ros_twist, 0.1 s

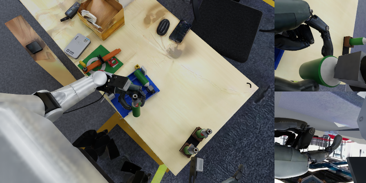R 323 -330 174, 55 -15 -82, 81 -14 57, 97, tips 24 51 126, -1 198 134, -23 94 76, -48 99 82, -69 120 74. L 306 75 162, -51 -86 -3, -86 51 9, 33, tips 20 -63 79, 9 -140 139, -18 -102 65, -33 -120 76, -54 -128 64. Camera 180 -41 901, 23 20 -95, 66 -75 0

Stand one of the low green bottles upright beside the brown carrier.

right_twist: {linear: {x: 0.000, y: 0.000, z: 0.000}, angular: {x: 0.00, y: 0.00, z: 0.00}}
right_gripper: {position: 0.097}
right_thumb: {thumb_x: 0.000, thumb_y: 0.000, thumb_z: 0.000}
right_index: {index_x: 0.000, index_y: 0.000, index_z: 0.000}
right_middle: {middle_x: 0.000, middle_y: 0.000, middle_z: 0.000}
right_ring: {ring_x: 0.000, ring_y: 0.000, ring_z: 0.000}
right_little: {little_x: 0.000, little_y: 0.000, little_z: 0.000}
left_twist: {linear: {x: -0.003, y: -0.005, z: -0.001}, angular: {x: -0.06, y: -0.02, z: -0.03}}
left_gripper: {position: 0.000}
left_thumb: {thumb_x: 0.000, thumb_y: 0.000, thumb_z: 0.000}
left_index: {index_x: 0.000, index_y: 0.000, index_z: 0.000}
left_middle: {middle_x: 0.000, middle_y: 0.000, middle_z: 0.000}
left_ring: {ring_x: 0.000, ring_y: 0.000, ring_z: 0.000}
left_little: {little_x: 0.000, little_y: 0.000, little_z: 0.000}
